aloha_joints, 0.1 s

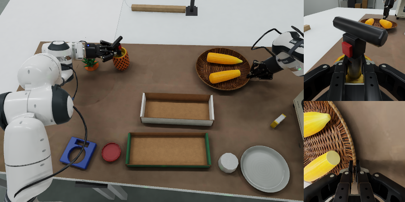R joints -8 37 1 -90 38 125 -11, 723 -345 32, 12 54 -84, -26 -80 -55, 8. L joints 3 51 10 -75 -87 98 123, 789 315 117, 30 -92 -26, -95 -31 0, 25. Camera -4 16 949, 52 10 -85, 10 -99 -6
[0.059, 0.898, 0.170, -1.302, -1.525, 1.707, 2.138, 0.28, -0.138, 0.650, 0.010, -1.564, 0.657, 2.174, -0.184, 0.10]

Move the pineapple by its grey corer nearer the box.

[0.059, 0.898, 0.170, -1.302, -1.525, 1.707, 2.138, 0.00, -0.162, 0.642, 0.015, -1.575, 0.674, 2.190, -0.250, 0.00]
